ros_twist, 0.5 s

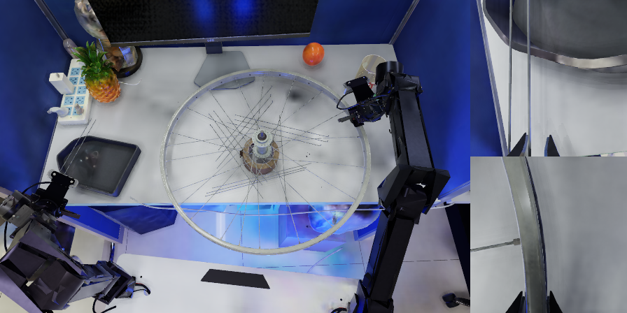R 531 -302 71, 26 13 -96, 44 -90 0, 13. L 217 558 34, 59 38 -71, -18 -80 -57, 11. Camera 12 -14 886, 40 7 -91, 11 -99 -2

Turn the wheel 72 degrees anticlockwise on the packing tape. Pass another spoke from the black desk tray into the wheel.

right_twist: {linear: {x: 0.000, y: 0.000, z: 0.000}, angular: {x: 0.00, y: 0.00, z: 0.00}}
right_gripper: {position: 0.000}
left_twist: {linear: {x: 0.000, y: 0.000, z: 0.000}, angular: {x: 0.00, y: 0.00, z: 0.00}}
left_gripper: {position: 0.011}
